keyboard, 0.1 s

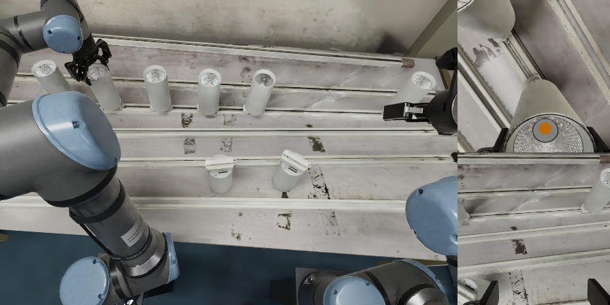R 387 479 310, 6 88 47, 100 -2 -9, 88. L -425 705 607, -6 100 -3, 56 6 83, 76. Camera 892, 1 91 42, 100 -2 0

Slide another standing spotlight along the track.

L> d1 x40
